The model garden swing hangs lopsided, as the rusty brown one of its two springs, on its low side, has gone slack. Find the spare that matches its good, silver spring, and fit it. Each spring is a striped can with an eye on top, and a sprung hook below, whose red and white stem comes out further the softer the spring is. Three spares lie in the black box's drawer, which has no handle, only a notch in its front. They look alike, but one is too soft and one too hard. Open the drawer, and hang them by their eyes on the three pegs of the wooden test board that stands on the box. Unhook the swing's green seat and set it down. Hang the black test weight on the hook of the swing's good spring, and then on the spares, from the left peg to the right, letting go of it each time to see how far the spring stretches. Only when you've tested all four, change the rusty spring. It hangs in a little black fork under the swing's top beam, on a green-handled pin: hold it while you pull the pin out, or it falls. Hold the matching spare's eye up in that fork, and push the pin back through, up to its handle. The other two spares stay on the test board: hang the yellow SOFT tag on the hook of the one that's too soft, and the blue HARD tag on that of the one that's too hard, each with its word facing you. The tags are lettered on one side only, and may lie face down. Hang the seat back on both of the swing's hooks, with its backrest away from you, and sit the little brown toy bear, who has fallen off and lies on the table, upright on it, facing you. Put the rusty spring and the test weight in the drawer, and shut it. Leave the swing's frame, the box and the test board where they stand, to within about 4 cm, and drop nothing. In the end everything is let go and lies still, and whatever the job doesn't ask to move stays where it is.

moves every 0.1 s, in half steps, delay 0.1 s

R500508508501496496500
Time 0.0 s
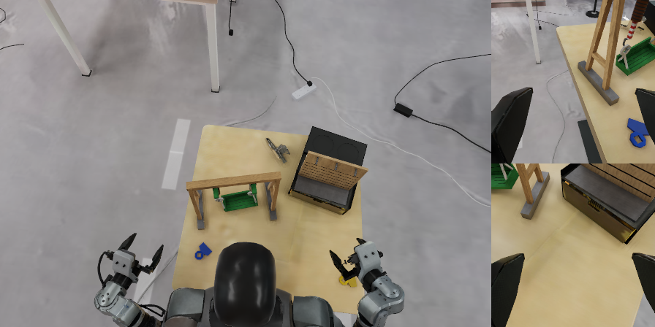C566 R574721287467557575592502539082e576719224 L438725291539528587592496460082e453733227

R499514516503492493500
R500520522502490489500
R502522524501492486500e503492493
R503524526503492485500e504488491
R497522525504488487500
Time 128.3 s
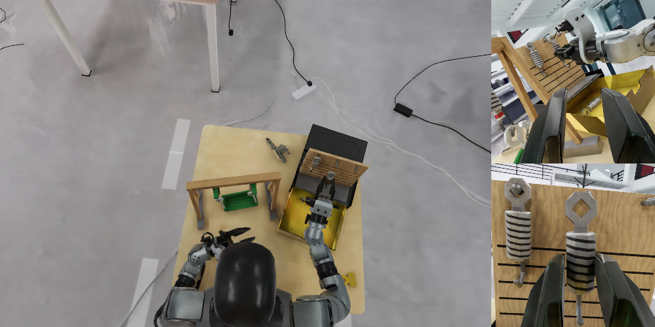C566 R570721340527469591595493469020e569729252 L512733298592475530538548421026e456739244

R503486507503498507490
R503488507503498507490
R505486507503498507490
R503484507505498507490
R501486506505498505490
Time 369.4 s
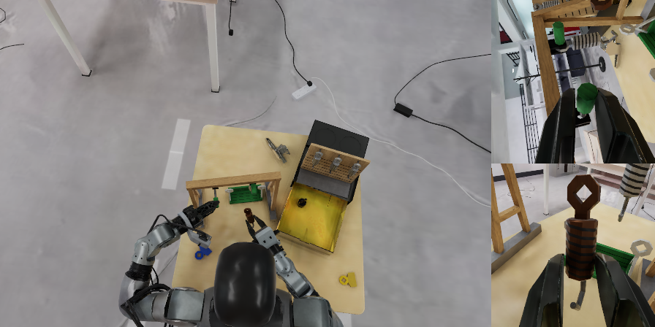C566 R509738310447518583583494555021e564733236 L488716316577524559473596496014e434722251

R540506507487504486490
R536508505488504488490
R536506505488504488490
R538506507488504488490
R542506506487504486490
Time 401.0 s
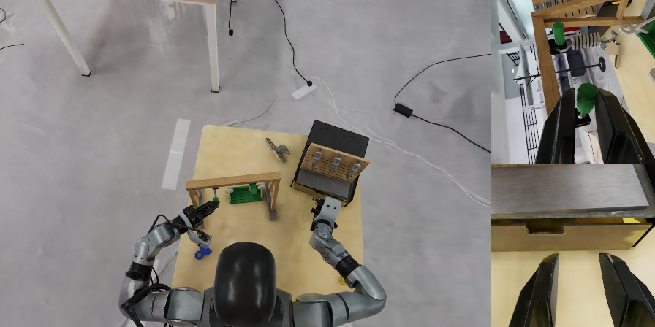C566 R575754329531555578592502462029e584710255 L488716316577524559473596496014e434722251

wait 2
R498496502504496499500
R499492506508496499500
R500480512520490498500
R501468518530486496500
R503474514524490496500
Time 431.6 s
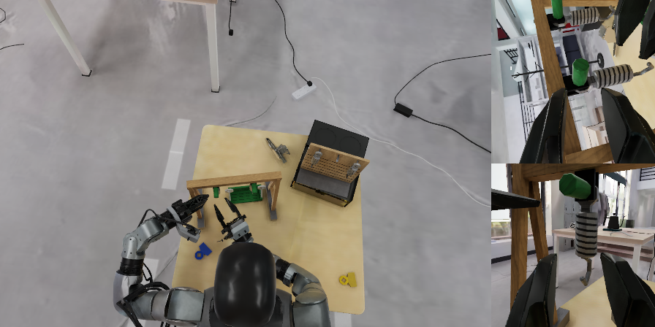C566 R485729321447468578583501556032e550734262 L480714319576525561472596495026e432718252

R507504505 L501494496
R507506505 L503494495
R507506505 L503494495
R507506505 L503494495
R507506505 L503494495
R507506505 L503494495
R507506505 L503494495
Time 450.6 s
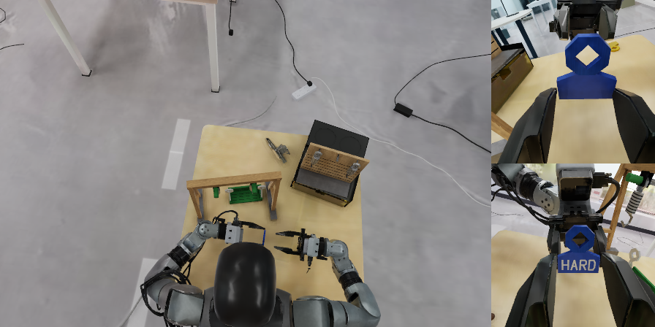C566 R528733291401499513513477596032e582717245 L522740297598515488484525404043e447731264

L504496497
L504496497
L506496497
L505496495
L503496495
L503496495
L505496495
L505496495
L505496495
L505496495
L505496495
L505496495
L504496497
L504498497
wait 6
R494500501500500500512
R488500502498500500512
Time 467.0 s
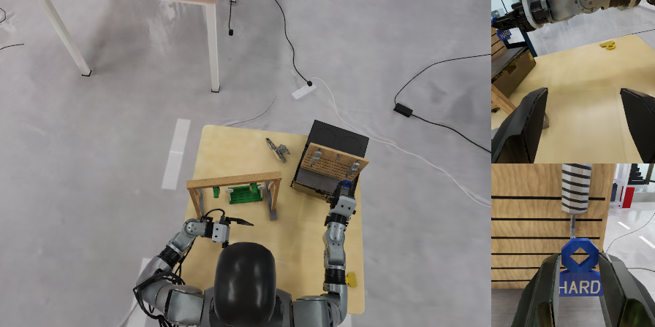C566 R586731339532502595595499468027e568731248 L512738297598513487484525404057e442728262

R495498505483500505490
R496498503489500504490
R498498502493500503490
R499494504
R498494502
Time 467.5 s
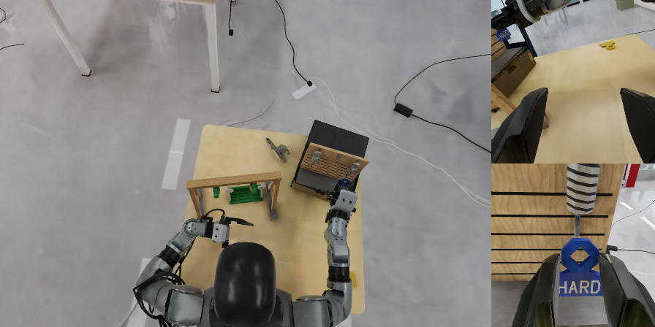C566 R585731340532514594595500468027e570729250 L512738297598513487484525404057e442728262

R500494502
R500492502
R500494502
R500494502
R500494502
R500494502
R500494502
R500494500
hold
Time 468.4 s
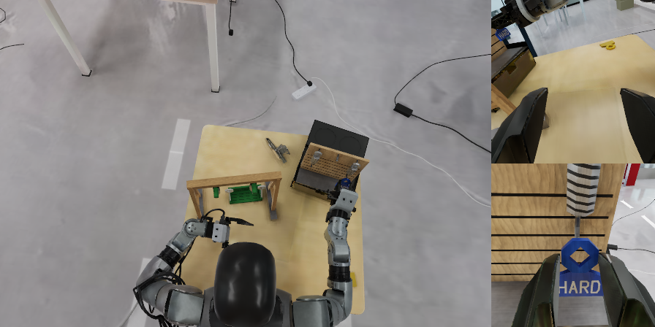C566 R585731340532515594595500468027e570729250 L512738297598513487484525404057e442728262

hold
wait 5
R500500502
R501498504
R501498508
R504498509500502498490
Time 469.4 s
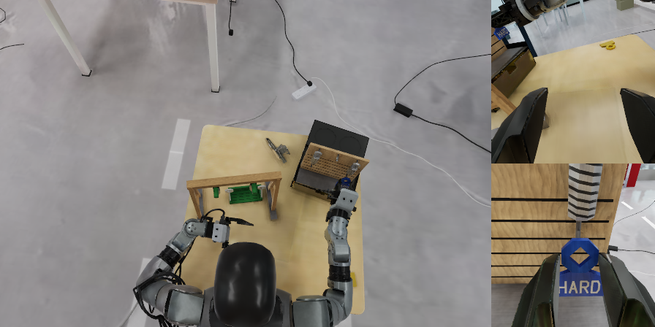C566 R585730340531514594595500468027e570729250 L512738297598513487484525404057e442728262

R504500511
R504502511
R504504511
R504504509
R502502510
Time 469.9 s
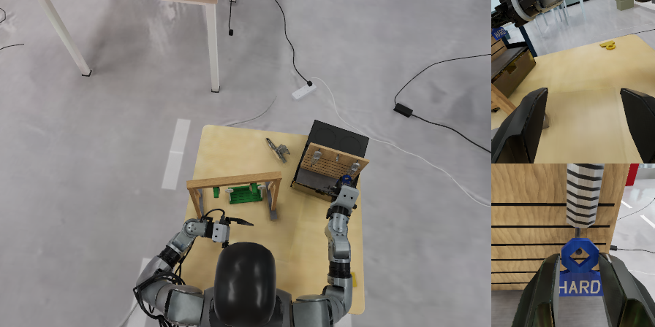C566 R586730342533515593594500467027e570728253 L512738297598513487484525404057e442728262

R502502510
R501502508
R501504508
R501504508
R500504508
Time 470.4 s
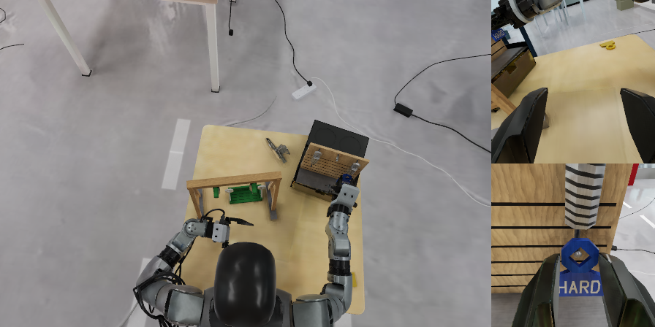C566 R587731344533515593594500467027e570728254 L512738297598513487484525404057e442728262

R500506508
R500506508
R497508507
R497506507
R497506505
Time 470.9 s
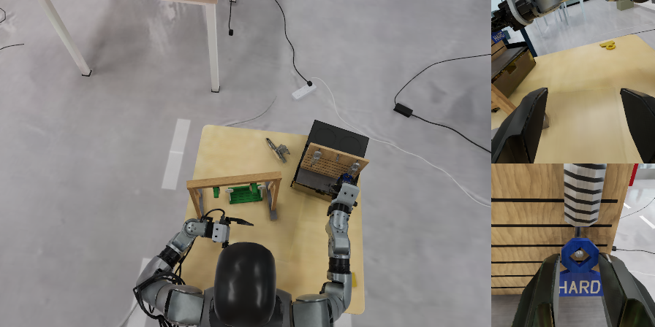C566 R588732345533515593594499467027e570728255 L512738297598513487484525404057e442728262

R496506503
R494504503
R494504503
R496504501
R496502501
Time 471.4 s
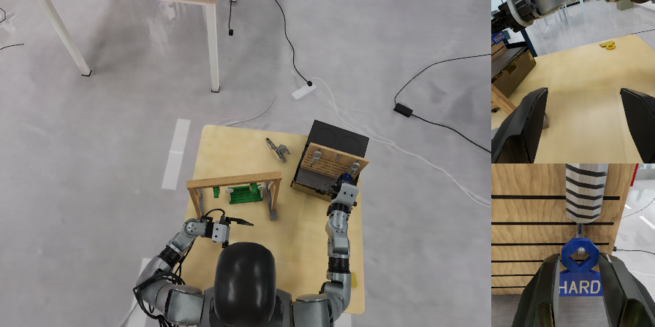C566 R587732345533514593594499467027e570728255 L512738297598513487484525404057e442728262

R496502503
R496502503
R496502501
R496502501
R496502503
R496502503
R496502501
R496502501
R496500501
R496500501504500497490
R496500501506500497490
R496500501515500493490
R498502500519498490490
R498502498522498490490
R498498498524498489490
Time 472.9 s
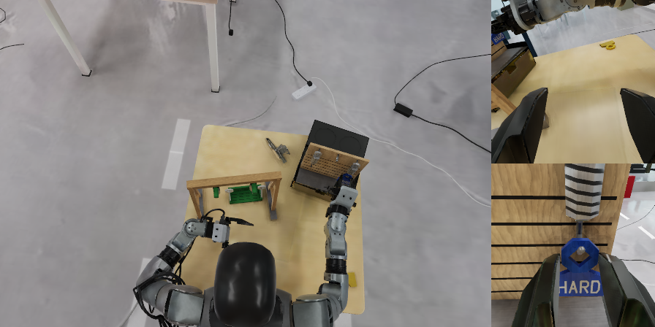C566 R588732345533505594594499467027e568730254 L512738297598513487484525404057e442728262

R494500499521498490490
R494500501515498491490
R492500501507498495490
R491500504
R491500504502498500514
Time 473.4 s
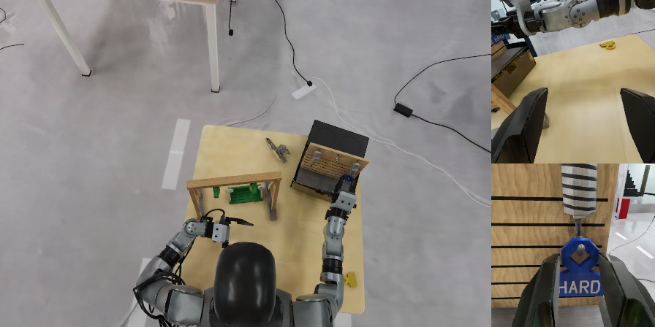C566 R588732344534492594594499466027e566731254 L512738297598513487484525404057e442728262

R491502504500498500510
R491502504500498500507
R491500504
R491500504
R491500504
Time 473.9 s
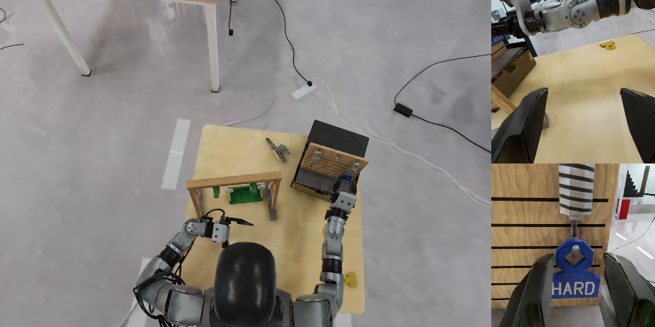C566 R588732344534492594594499466037e566731254 L512738297598513487484525404057e442728262

R490500500
R489500498
R488502492
R488504488
R488504488
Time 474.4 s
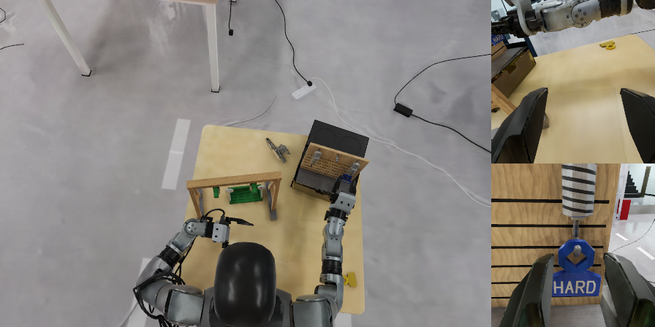C566 R588732343533492594594499466037e565731253 L512738297598513487484525404057e442728262

R491502494
R491502494
R490502492
R490502490
R490502492
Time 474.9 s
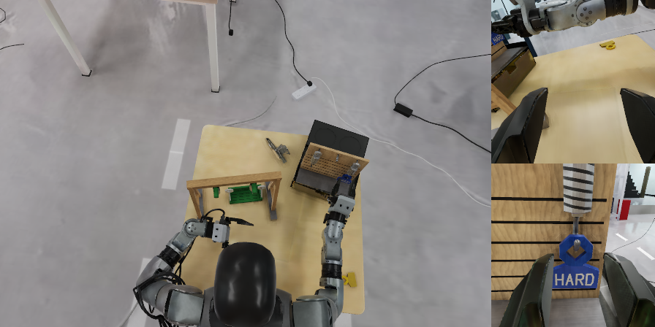C566 R587731341533492594594499467037e565732250 L512738297598513487484525404057e442728262

R493504493
R493504493
R493504493
R490504492
R490504492
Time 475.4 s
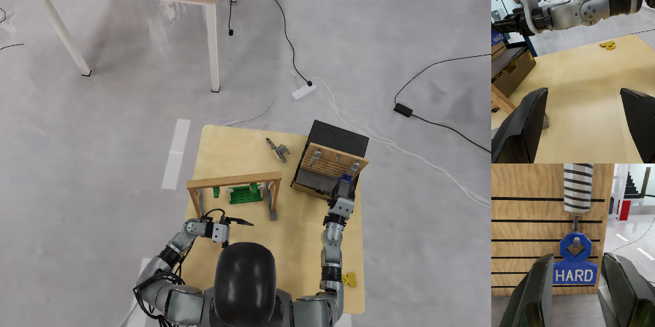C566 R586731340533492594594499467037e565732248 L512738297598513487484525404057e442728262

R492504491
R493504493
R493506493
R493506493
R493504493
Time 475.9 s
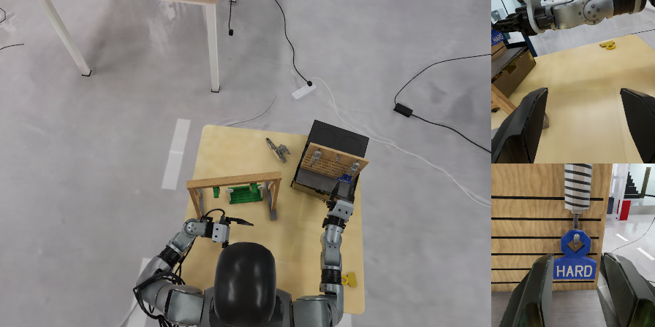C566 R585731338533492594594499467037e565732247 L512738297598513487484525404057e442728262

R493504495
R493504497
R496506499
R496506499
R496506499
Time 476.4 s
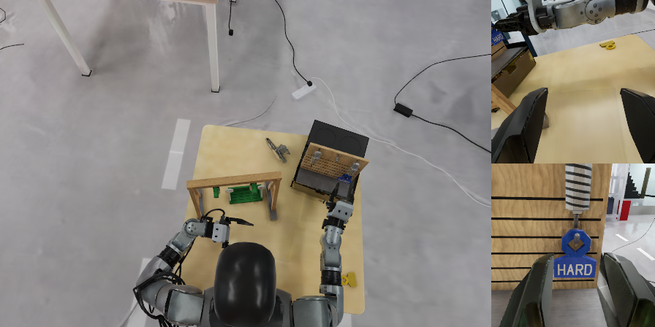C566 R585731337533491594594499467037e565733246 L512738297598513487484525404057e442728262

R496506499
R496506499
R496506499
R496506499
R498504500
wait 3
R500502498500500498523
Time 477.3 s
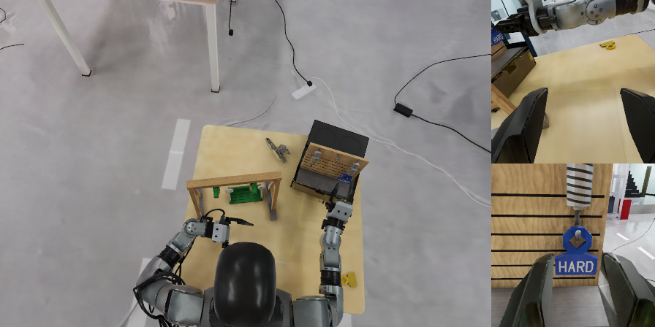C566 R585732337533492594594499467037e565733246 L512738297598513487484525404057e442728262

R499502496500500498523
R499502496500500500513
hold
hold
hold
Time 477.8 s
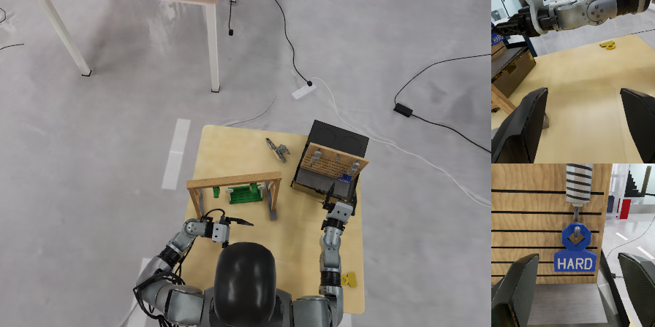C566 R585732337533492594594498467060e565732245 L512738297598513487484525404057e442728262

hold
R500498500500498498500e502498498
R503496495499494492500e507496493
R506496489497488482500e515492485
R509494482492482471500e524486477
R506494478489476461500e529480472
R503502471483470454500e534476465
R496506466478462449500e536468463
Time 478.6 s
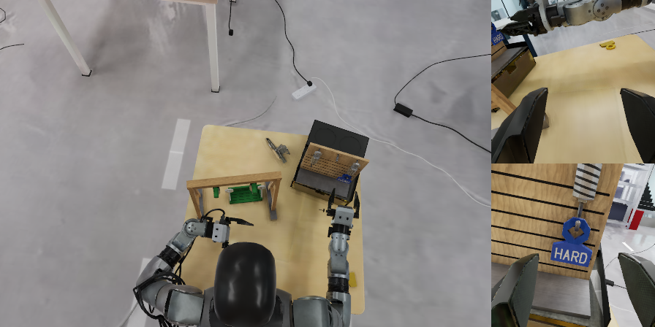C566 R585733333518494598596479481060e569730240 L512738297598513487484525404057e442728262

R492518457469456445500e537462460
R490532447461452442500e539454460
R488544435452448440500e537448460
R490552425446446441500e536444465
R497562411438444440500e533440469
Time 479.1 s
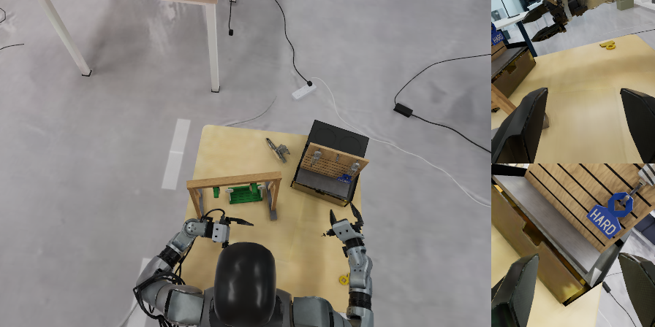C566 R582742319483525595577443529060e578720231 L512738297598513487484525404057e442728262

R507564397434446443500e530436474
R519562384428448444500e527436479
R532556376427450449500e522436486
R541542374428454451500e519440492
R552530376428460454500e516444497
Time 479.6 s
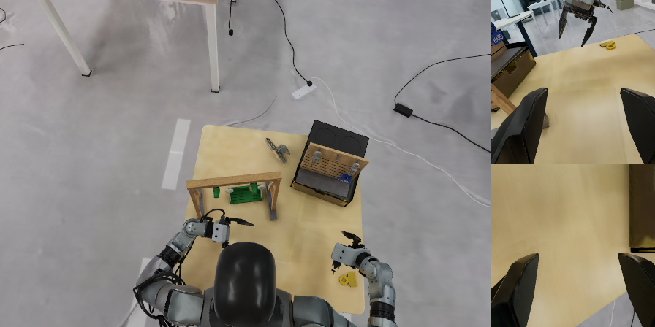C566 R583757292470579554527453584060e584706226 L512738297598513487484525404057e442728262

R556516386433468460500e512450500
R554504400442472464500e509456504
R550494417454478470500e507464505
R541490439465484476500e505474503
R530490464479492484500e503484504
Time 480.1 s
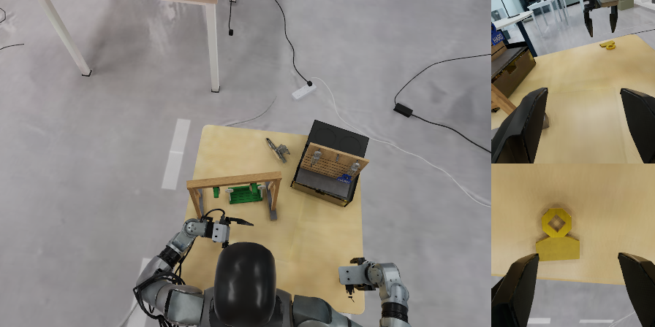C566 R593760268486599505495494600060e586697226 L512738297598513487484525404057e442728262

R522492486490498492500e503492504
R515494495497502494500
R514496499
R514496499499506496500
R512496500
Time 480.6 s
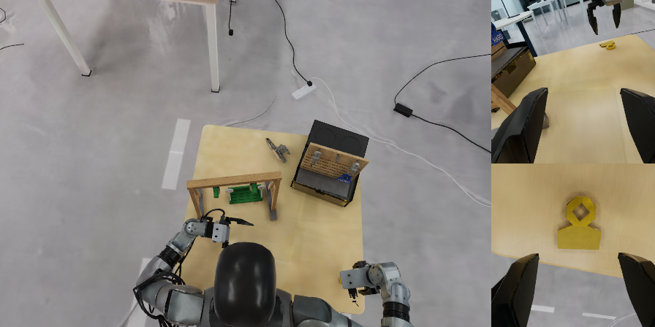C566 R595759265490600498491501600060e587695226 L512738297598513487484525404057e442728262

R512496498
R512496500
R512496500
R512496500
R512498498
R512498500
R512496500
R512496498
R512496498
R512496500
R513496502
R513496502
R512496500
R512496498
R512496498
R512496500
R513496502
R512496500e500498502
R512496500e500498502
R512496500e500498502
R512496500e500498502
R512498500
R512496500
R512498498
R512498498
R512496500
R512496498
R512496500
R512496500
R512496500
R512496500
R512496500
R512496500
R512496500
R512496500e500498502
R512496500e500498502
R512496500e500498502
R510498500e500498502
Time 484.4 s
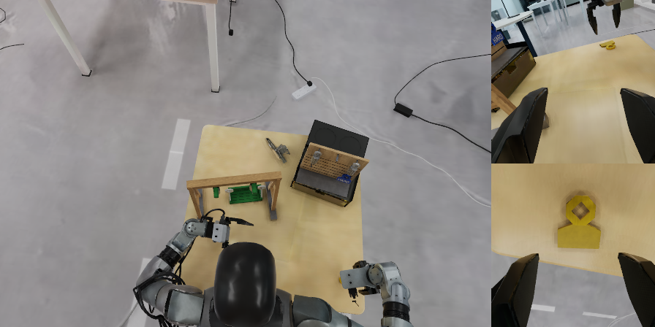C566 R595759265491600498492501600060e587695226 L512738297598513487484525404057e442728262

R506498501
R506498501
R506498499
R504498499
R504498499
R504500501
R504500501
R504500499
R504500497
R504500499
R504498499
R504500499
R504500499
R504506501
R504512501
R504522501500504500500
R506530499
